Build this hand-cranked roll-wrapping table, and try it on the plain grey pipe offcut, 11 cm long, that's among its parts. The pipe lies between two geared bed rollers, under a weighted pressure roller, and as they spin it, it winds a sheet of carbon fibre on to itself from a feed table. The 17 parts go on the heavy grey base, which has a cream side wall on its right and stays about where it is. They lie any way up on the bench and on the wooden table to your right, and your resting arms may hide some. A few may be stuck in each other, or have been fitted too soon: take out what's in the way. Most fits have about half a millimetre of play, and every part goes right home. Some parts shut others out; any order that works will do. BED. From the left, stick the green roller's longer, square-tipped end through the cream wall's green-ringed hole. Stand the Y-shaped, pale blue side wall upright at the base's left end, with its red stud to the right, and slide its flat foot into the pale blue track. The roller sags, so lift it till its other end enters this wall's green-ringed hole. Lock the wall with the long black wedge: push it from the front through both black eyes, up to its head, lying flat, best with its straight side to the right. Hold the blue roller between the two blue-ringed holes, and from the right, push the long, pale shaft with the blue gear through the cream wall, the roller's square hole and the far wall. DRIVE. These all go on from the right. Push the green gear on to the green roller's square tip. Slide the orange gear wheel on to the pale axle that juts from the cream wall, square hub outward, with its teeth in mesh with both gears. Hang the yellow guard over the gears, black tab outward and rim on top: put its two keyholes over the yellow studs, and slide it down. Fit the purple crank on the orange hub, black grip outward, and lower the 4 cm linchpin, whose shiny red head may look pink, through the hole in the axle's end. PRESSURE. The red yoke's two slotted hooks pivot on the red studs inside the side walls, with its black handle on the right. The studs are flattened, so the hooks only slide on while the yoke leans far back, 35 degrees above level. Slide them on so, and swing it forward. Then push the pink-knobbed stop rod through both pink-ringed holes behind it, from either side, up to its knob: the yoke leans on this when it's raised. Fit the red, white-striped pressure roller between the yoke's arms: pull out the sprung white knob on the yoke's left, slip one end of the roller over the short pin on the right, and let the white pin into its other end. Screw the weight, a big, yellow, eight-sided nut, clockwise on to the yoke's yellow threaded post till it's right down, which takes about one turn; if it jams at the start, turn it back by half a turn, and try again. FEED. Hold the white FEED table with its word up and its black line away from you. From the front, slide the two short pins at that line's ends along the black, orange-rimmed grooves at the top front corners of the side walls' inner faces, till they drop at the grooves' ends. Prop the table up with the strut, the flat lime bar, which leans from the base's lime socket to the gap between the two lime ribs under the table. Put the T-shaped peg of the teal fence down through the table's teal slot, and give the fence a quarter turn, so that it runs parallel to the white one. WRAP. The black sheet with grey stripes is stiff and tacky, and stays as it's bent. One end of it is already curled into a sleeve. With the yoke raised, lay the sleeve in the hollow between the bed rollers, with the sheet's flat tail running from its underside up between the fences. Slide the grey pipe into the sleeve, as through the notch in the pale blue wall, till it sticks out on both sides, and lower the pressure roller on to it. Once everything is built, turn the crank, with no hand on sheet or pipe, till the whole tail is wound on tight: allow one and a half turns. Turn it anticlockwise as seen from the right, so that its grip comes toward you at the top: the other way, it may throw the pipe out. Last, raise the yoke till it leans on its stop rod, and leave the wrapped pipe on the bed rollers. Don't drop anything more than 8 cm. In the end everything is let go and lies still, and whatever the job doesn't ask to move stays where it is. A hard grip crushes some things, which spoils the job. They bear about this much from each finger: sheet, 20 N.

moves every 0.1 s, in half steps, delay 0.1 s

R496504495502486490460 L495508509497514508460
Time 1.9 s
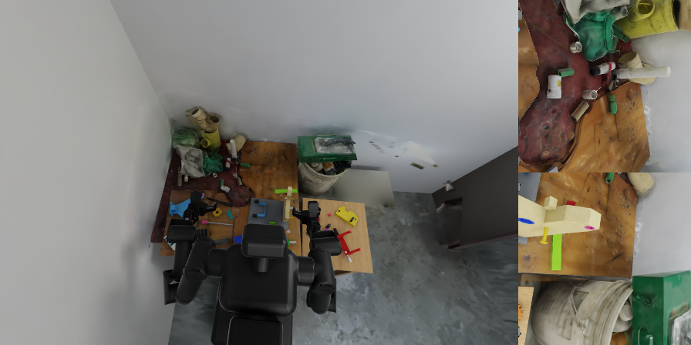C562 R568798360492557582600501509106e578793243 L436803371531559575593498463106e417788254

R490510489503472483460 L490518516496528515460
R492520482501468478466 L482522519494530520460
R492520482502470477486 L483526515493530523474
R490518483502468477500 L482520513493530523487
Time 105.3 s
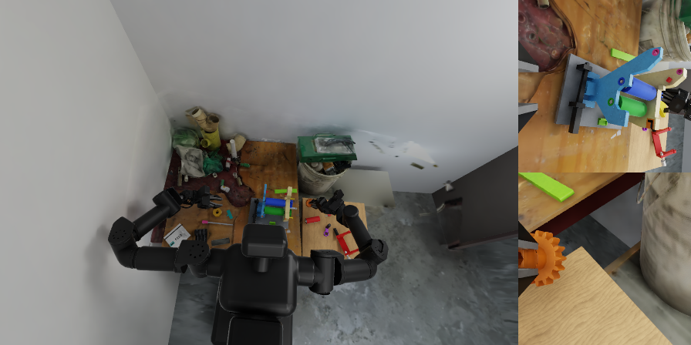C562 R591844377457581539559558444018e625762283 L454803363577563509511500401029e376730289

R490492489527472501490
R490490489527474501490
R488490488525474502490
R488492488525474502490e503500488
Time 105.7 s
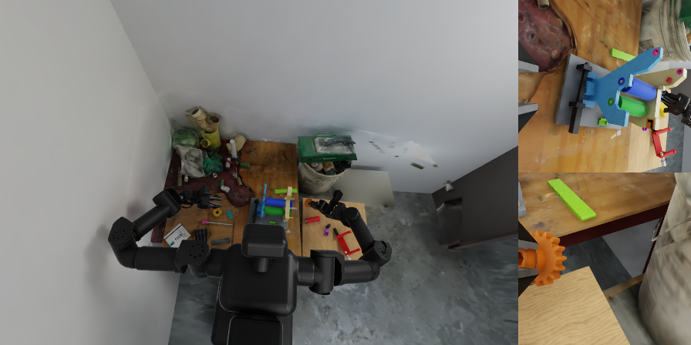C562 R589842376448572545568567470018e627760281 L454803363577563509511500401029e376730289

R488492488525474502490e501502488
R486490489525474502490
R487488491525474502490
R489490490525474502490
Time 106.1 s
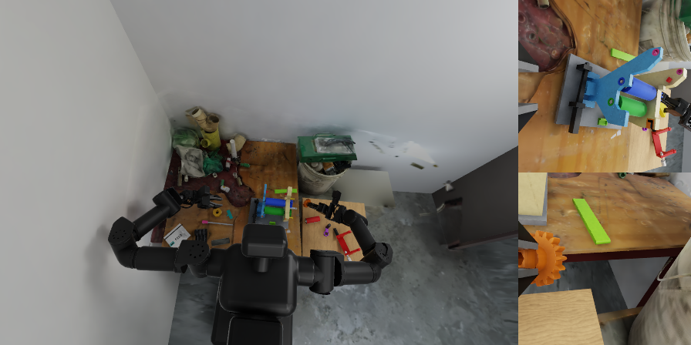C562 R586840374438563547570571498018e627760279 L454803363577563509511500401029e376730289

R488492488525474502490
R488492488525474502490
R488492488525474502490
R489492490527474501490
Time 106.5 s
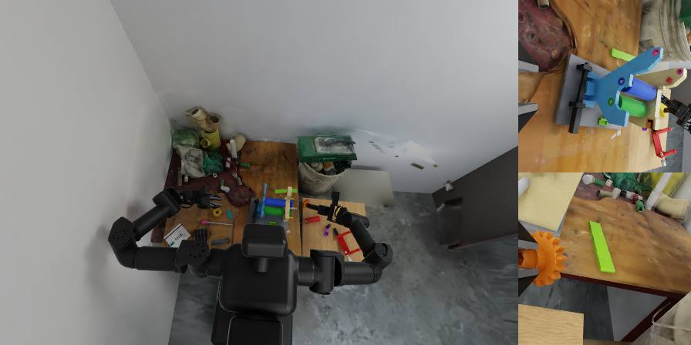C562 R584838372428553545567570526018e628760278 L454803363577563509511500401029e376730289

R489492490527474501490
R486494489525474502490
R486494489526474503490
R487492491526474503490
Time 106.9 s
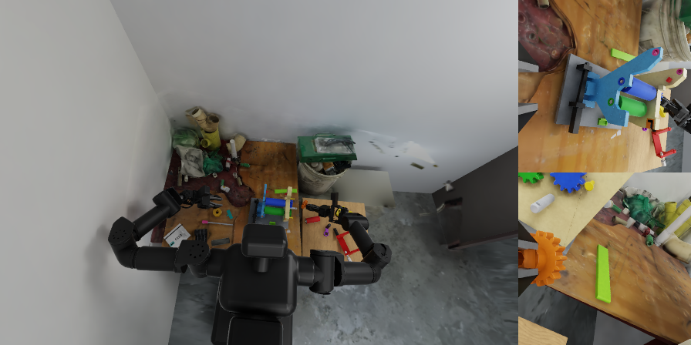C562 R582836370419543540559562552018e627761278 L454803363577563509511500401029e376730289

R488492492525474502490
R489492494527474501490
R489494494528474503490
R488494492526474503490
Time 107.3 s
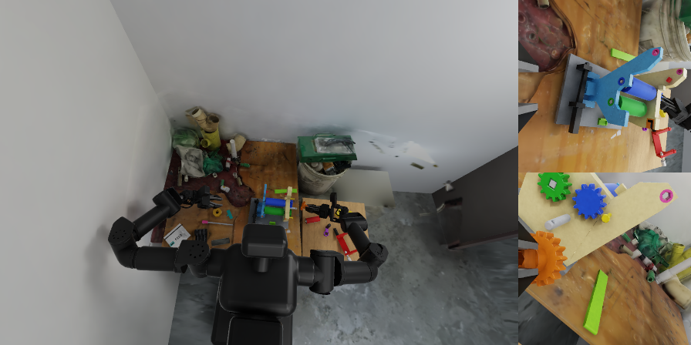C562 R580835367411535530545550574018e624765281 L454803363577563509511500401029e376730289

R488496492526476503490
R489494494528476503490
R493498499515486500490
R494498501513486500490
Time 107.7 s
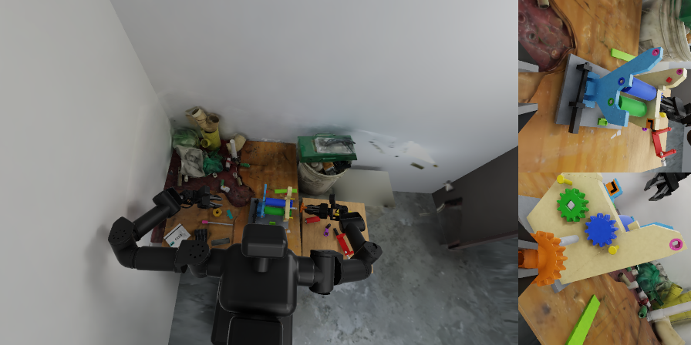C562 R578834366407530521532538587018e620770284 L454803363577563509511500401029e376730289

R491494495523478502490
R491498500516486501490
R491498500516486501490
R491494495523478502490
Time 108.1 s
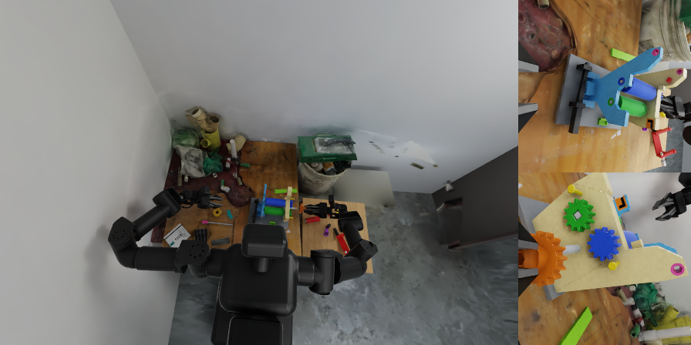C562 R577833364405527512519526595018e616773288 L454803363577563509511500401029e376730289

R491496500516486501490
R496496506504498500490
R500496504
hold
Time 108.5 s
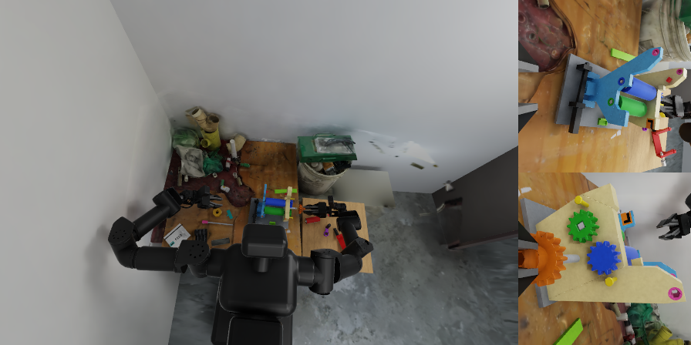C562 R575833364404526508514520597018e613775291 L454803363577563509511500401029e376730289

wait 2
R493498503500498500490
R486498504498496501490
R481500502
R485502500
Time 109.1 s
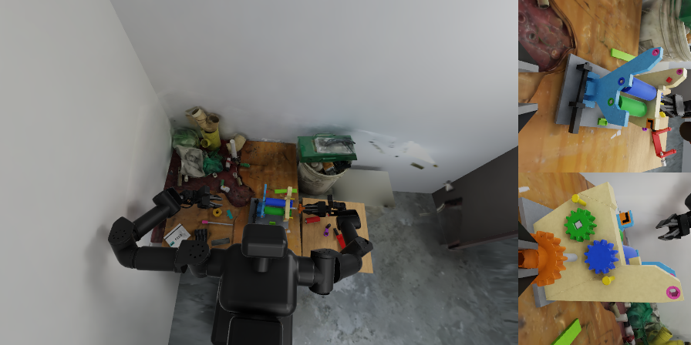C562 R574833364404526507512520597018e613775291 L454803363577563509511500401029e376730289

R491502500
R494502501
R494504501
R493504499
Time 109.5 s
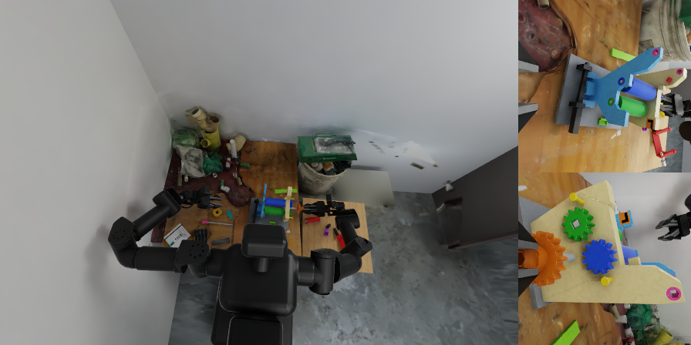C562 R573833365404526507512521597018e612775291 L454803363577563509511500401029e376730289

R492502497
R492500497
R490500498
R489500501
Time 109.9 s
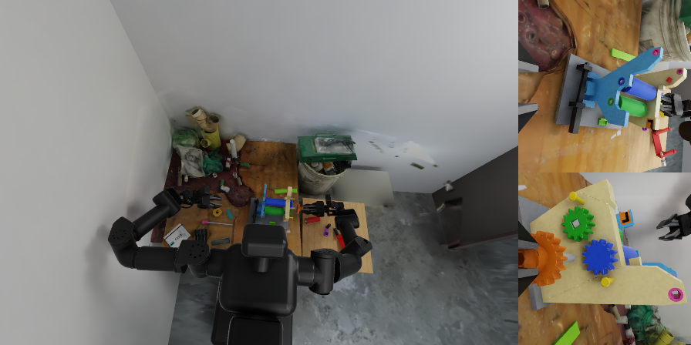C562 R572833364404526506512521597018e612775291 L454803363577563509511500401029e376730289

R492498502
R496500500
hold
hold
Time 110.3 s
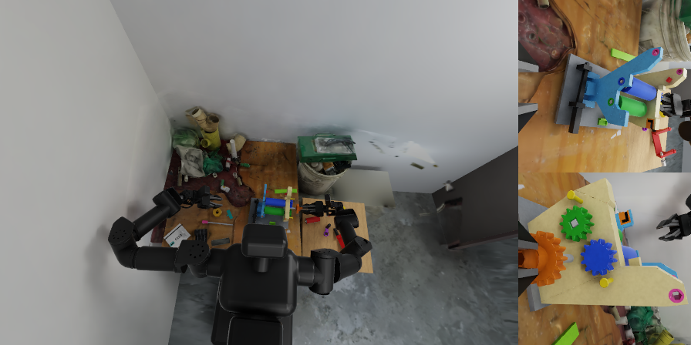C562 R571833365404526506512521597018e612775291 L454803363577563509511500401029e376730289

R483498501
R467498504
R462498504
R469498504
R477498502
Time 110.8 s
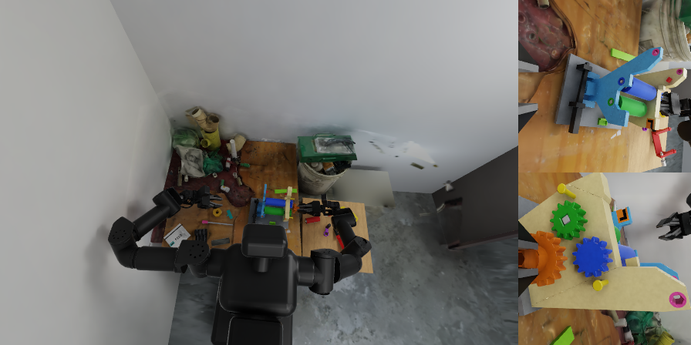C562 R565833365404526506512521597018e613775291 L454803363577563509511500401029e376730289

R483498501
R486498502
R483498501
R479498503
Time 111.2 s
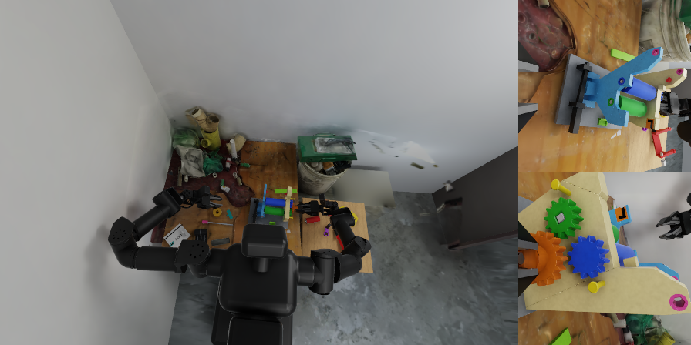C562 R563833365404527506512521597018e613775290 L454803363577563509511500401029e376730289

R481498502
R481498502
R479496503
R481498502
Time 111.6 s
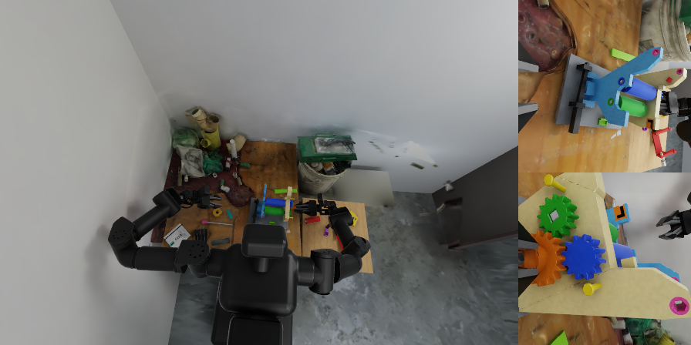C562 R560833366404526506512521597018e612775290 L454803363577563509511500401029e376730289

R489498501
R494498501
R494498501
R494498501
R494498501
R494498501
R494498501
R494498501
R494498501
R494498501
R494498501
R494498501
R494498501
R498498501500500500514
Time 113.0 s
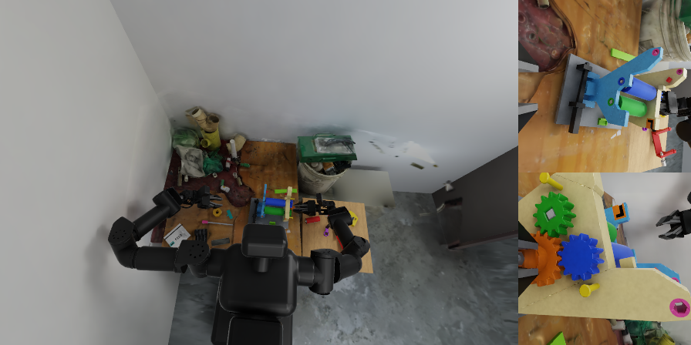C562 R560833366404526506512521597018e612775290 L454803363577563509511500401029e376730289

R500498500500500500513
R500498500500500500510
R505502497
R534496497
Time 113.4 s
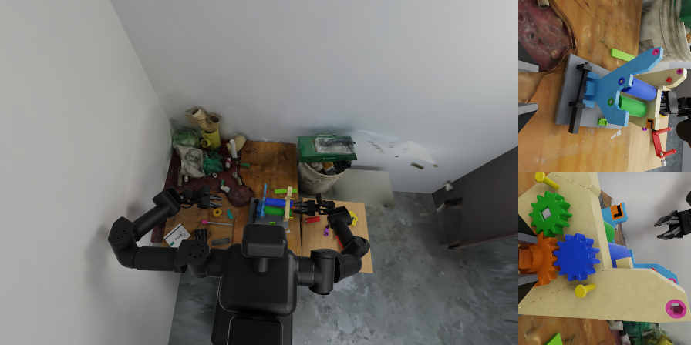C562 R559833366404526506512520597029e613775290 L454803363577563509511500401029e376730289

R564490495
R556494498
R555500499505494487500
R568504495512486479500
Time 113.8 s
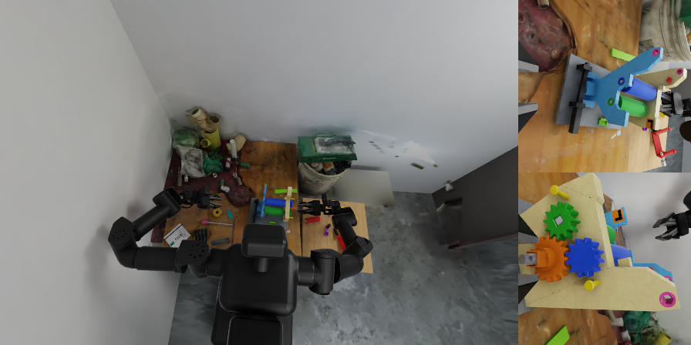C562 R568831365404528504510519598029e614773291 L454803363577563509511500401029e376730289

R581506498515486471500
R575512496514486469500
R571510496514484469500
R573512495514484469500
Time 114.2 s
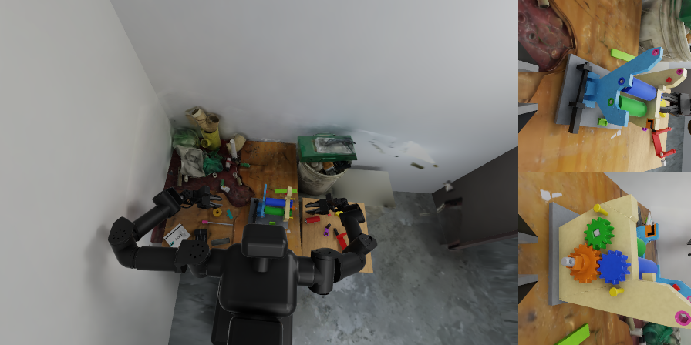C562 R582833364412547497500506600029e616769294 L454803363577563509511500401029e376730289

R573510497514482469500
R573510497514482469500
R572508498516484468500
R573510495516484468500
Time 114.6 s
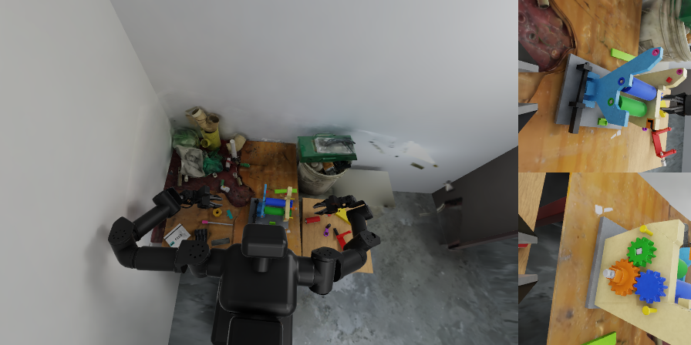C562 R595836363425566493486495599029e617766298 L454803363577563509511500401029e376730289

R574510494514484469500
R573510495514484469500
R575508496514484469500
R575508496514484469500
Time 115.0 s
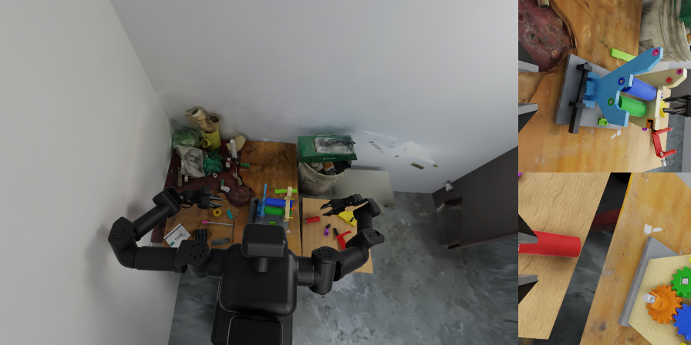C562 R609838362442581492471489595029e619762300 L453803363577563509511500401029e376730289

R573508495516484468500
R574506492516484468500
R575506491514484469500
R572506493514484469500
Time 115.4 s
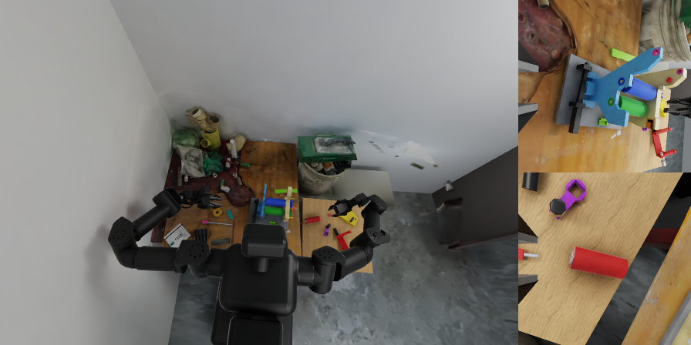C562 R622841361463593497456485589029e622757299 L453803363577563509511500401029e376730289

R572506493514482469500
R572506493514482469500e519482476
R570506494515484471500
R569506492515484471500
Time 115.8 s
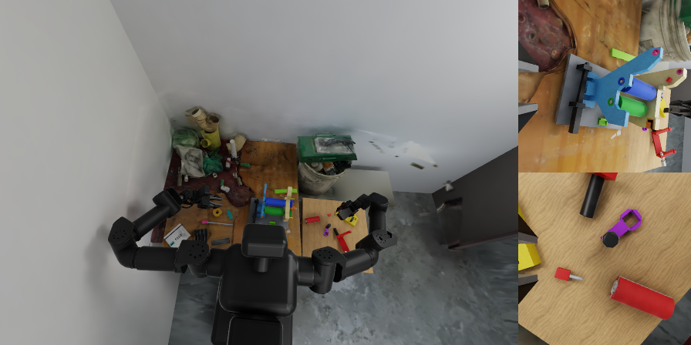C562 R636842361484599505442486580029e626752294 L453803363577563509511500401029e376730289

R574506488514484469500
R570506489514484469500
R544504491507490481500
R537506489506492484500
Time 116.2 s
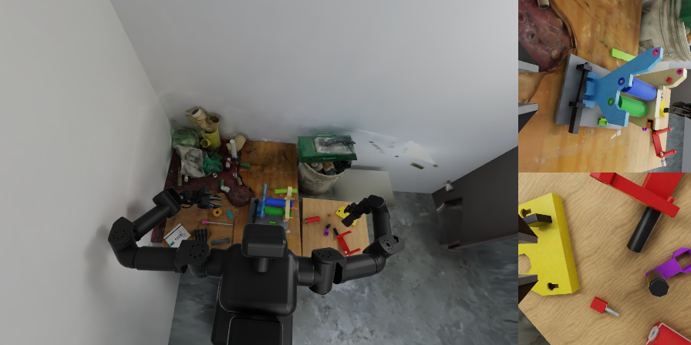C562 R647844360501599514431491572029e630749288 L453803363577563509511500401029e376730289

R547506492509490481500
R549506486507490481500
R529504491503494488500
R524504491502496490500
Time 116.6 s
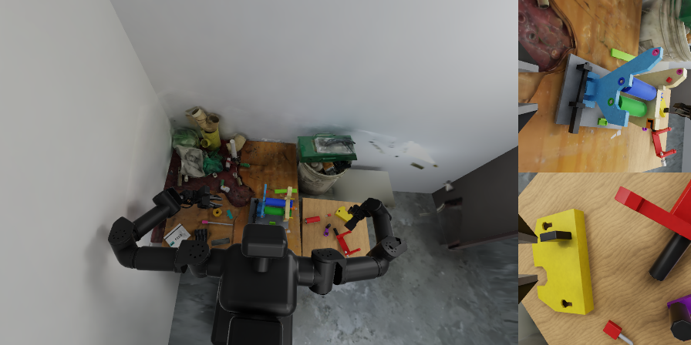C562 R654845360510597520426494567029e632747285 L453803363577563509511500401029e376730289

R529504491504496489500
R532502487503496488500
R526502490502496490500
R523502492501498493500
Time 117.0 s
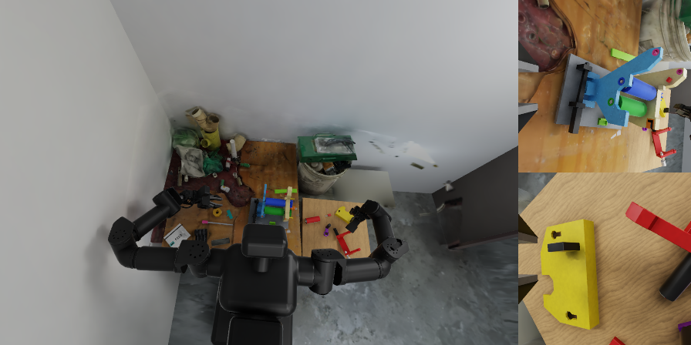C562 R657845360515596524423496563029e632746283 L453803363577563509511500401029e376730289

R523502492503498492500
R523502492503498492500
R522502490500498491500
R518500492499498494500
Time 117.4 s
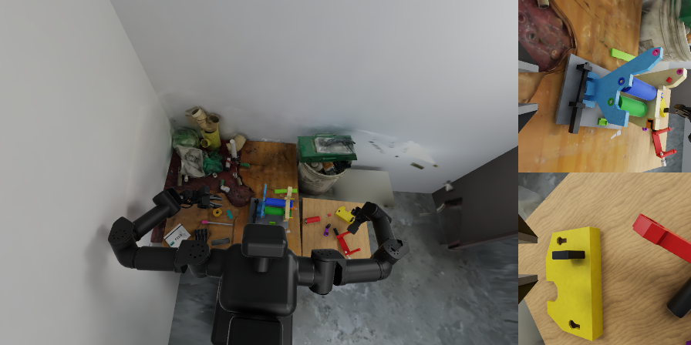C562 R660845360519595526421499562029e633746282 L453803363577563509511500401029e376730289

R512500492
R512500492
R513500494
R513500494
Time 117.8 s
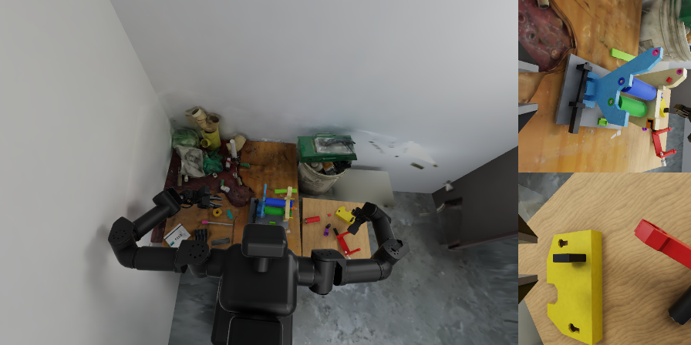C562 R660846359519594526421499561029e633746281 L453803363577563509511500401029e376730289

R509498496
R505498497
R505498497
hold
